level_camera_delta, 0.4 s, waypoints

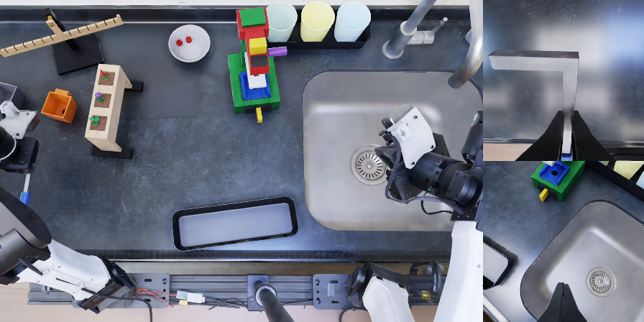R 236 648 175, -37 80 47, 79 0 61, 0. L -442 805 186, -1 99 -15, 100 0 -5, 8. Camera 885, 0 97 24, 100 0 0

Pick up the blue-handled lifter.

R500500500500500500500 L599386510536451494492
